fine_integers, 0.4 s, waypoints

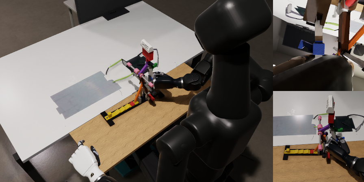R 447 -51 159, 97 -7 -24, 0 96 -28, 15, tips -31 89 169, -32 130 175, -33 99 117, -52 101 114, -69 103 109. L 277 397 162, 78 -40 -49, 63 45 64, 31, tips -7 86 173, -7 137 185, 6 98 122, 25 101 123, 44 103 122. Camera -267 552 1054, 55 -39 -74, -58 -81 0
44677,-5064,15914,-2008,18051,-2577,1541,-3054,8919,16874,-3201,13036,17541,-3257,9861,11714,-5153,10063,11362,-6937,10289,10856,27720,39709,16241,12524,16667,2131,3094,-739,8557,17343,-658,13711,18480,616,9813,12231,2546,10054,12331,4395,10289,12215

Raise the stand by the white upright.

44703,-4147,15650,-2764,17941,-3656,0,-3053,8917,16875,-3201,13030,17539,-3254,9864,11707,-5153,10063,11362,-6937,10289,10856,27703,39691,16264,12530,16663,2114,3291,-739,8584,17338,-658,13689,18475,616,9813,12231,2546,10054,12331,4395,10289,12215
